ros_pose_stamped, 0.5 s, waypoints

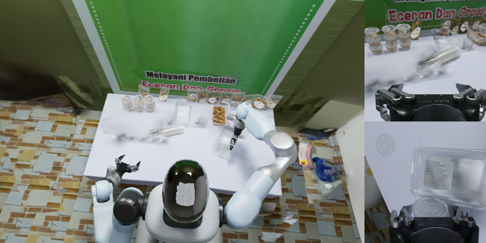R 462 -303 147, -37 3 -93, 84 -41 -35, 71. L 299 318 229, 78 -25 -57, -28 -96 4, 104. Camera -90 11 1477, 47 2 -88, 8 -100 2
right_pose: {position: {x: 0.4620, y: -0.3026, z: 0.1473}, orientation: {x: -0.826, y: -0.531, z: 0.150, w: 0.113}}
right_gripper: {position: 0.0709}
left_pose: {position: {x: 0.2995, y: 0.3180, z: 0.2288}, orientation: {x: 0.879, y: -0.119, z: 0.454, w: 0.082}}
left_gripper: {position: 0.1036}

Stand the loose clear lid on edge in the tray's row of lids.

right_pose: {position: {x: 0.4684, y: -0.3089, z: 0.1425}, orientation: {x: -0.830, y: -0.523, z: 0.165, w: 0.102}}
right_gripper: {position: 0.0638}
